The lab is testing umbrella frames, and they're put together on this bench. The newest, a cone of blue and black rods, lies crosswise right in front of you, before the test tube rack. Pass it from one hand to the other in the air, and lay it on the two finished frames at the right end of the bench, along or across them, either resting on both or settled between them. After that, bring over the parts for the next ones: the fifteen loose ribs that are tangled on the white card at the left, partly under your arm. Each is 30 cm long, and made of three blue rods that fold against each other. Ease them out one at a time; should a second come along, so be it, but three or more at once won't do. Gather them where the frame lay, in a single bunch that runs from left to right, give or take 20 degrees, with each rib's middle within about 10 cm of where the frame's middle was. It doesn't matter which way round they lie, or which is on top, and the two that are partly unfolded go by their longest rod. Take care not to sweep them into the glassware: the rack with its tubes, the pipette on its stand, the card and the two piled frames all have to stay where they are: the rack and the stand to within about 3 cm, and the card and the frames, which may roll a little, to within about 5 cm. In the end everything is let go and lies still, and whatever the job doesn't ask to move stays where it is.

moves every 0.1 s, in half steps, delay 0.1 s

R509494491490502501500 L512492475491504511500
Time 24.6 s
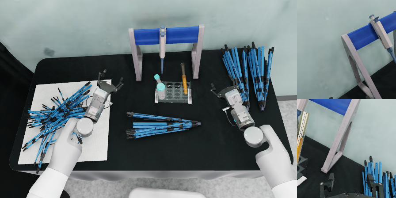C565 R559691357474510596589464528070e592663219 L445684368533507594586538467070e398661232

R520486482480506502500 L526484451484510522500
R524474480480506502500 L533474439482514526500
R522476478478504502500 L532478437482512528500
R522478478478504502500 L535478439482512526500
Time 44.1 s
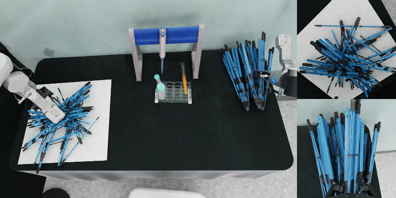C565 R601691365505577564600501490027e606634245 L383672332484598512439500421049e375590249

R496498502
R496498502
R496498502
R496498502
R496496502
R498498502
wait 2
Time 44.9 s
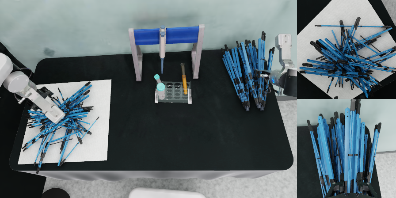C565 R601691366505577564600501490027e606634246 L383672332484598512439500421049e375590249

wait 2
R500506500
R500512500
R500518498
R502518496498500502490
R502520496
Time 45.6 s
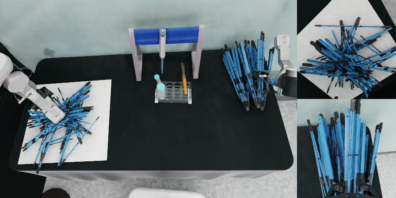C565 R600693366504577564600502491026e606634246 L383672332484598512439500421049e375590249

R504520498
R502522496
R499522494
R502520496
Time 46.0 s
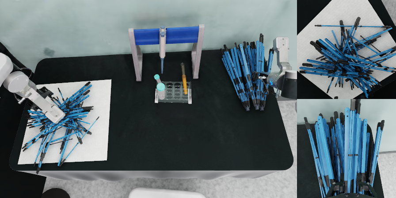C565 R601695366504577564600502491026e605635246 L383672332484598512439500421049e375590249

R502514498
R502510496
R502504498
R502504498
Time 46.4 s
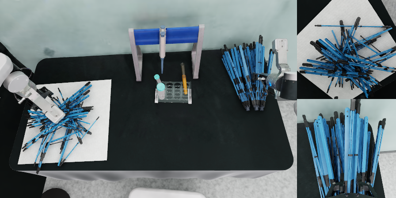C565 R601697366504577564600502491026e605635246 L383672332484598512439500421049e375590249

R502504498
R502504498
hold
hold
R500502500500500500515
R500500500500500500515
R500500500500500500512
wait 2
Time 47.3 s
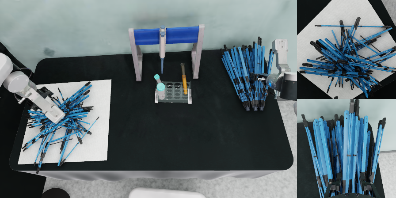C565 R601698366505577564600502491040e605635246 L383672332484598512439500421049e375590249

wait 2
R499484484 L496500496500484498500
R497466470 L489502493499470494500
R500450460 L489502493499466492500
R500444454 L489502493497466492500
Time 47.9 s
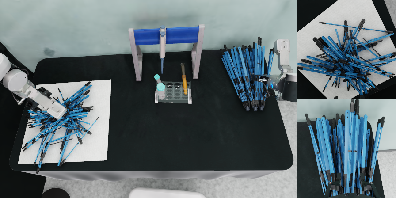C565 R600693362504577564600502491040e608634242 L381672331485598509451501413049e375590249

R501462470 L494500497498478496500
R501464468 L494500497500482498500
R498458452 L493502495499476494500
R502458458 L491502495497478494500
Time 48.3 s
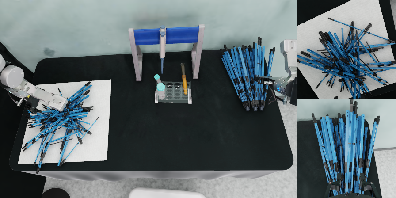C565 R599685354504577564600503491040e613631235 L380673330487599506468501405049e375590250

R502462454 L492502497498476496500
R499462448 L494502497500474496500
R502464454 L496500496500478496500
R502480476 L493500495499474494500
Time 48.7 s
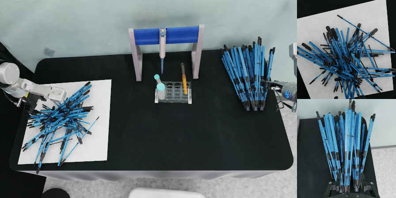C565 R599677344504577564600503491040e618626227 L378673329490599503485501401049e375591250

R501494492 L489502493499468492500
L487504491499464492500
L487504491499464492500
L487502493501464492500
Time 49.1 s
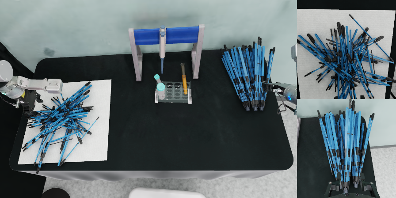C565 R599676342504577564600502491040e619624225 L376673328495600500509501400049e375592249

L487502493501464494500
L489502493503464494500
L489502493503464494500
L489502493503466492500
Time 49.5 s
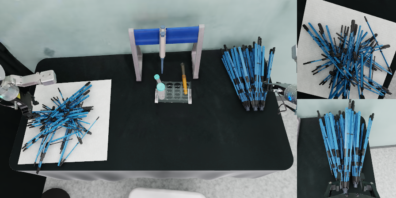C565 R599676342504577564600502491040e619624225 L374674326500600501535501407049e373593247

L489502495505466491500
L487502493503464494500
L489502491503464494500
L491502493503464494500
